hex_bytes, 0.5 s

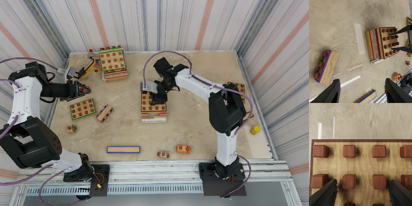R -19 745 445, -50 86 -2, -2 1 100, 57. L -307 628 411, 65 67 35, 74 -65 -14, 51. Camera 845, -1 87 49, 100 1 0

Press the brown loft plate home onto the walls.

71F7B67367FE7A56B55D588D84694C9006B060AFFF
